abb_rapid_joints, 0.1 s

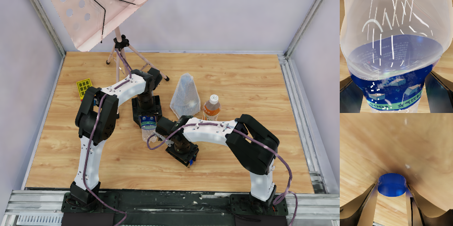R joints 57 110 69 -49 0 2, 163 -59 14, -1 -1 -100, 82 -58 0, 29. L joints -28 126 95 -61 1 -37, 332 110 23, -3 0 -100, 17 -99 -1, 66. Camera -164 5 960, 50 1 -86, 1 -100 -1
T_ROB_R: MoveAbsJ [57.1,110.0,68.6,-49.4,-0.4,2.2], vmax, fine, tool0;
T_ROB_R: g_MoveTo 28.8;
T_ROB_L: MoveAbsJ [-27.6,125.6,95.4,-60.9,0.6,-36.9], vmax, fine, tool0;
T_ROB_L: g_MoveTo 66.1;

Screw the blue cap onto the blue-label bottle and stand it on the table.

T_ROB_R: MoveAbsJ [57.1,107.4,71.8,-54.7,-0.3,1.2], vmax, fine, tool0;
T_ROB_R: g_MoveTo 0.0;
T_ROB_L: MoveAbsJ [-28.1,122.9,96.3,-63.2,-0.2,-35.8], vmax, fine, tool0;
T_ROB_L: g_MoveTo 24.9;
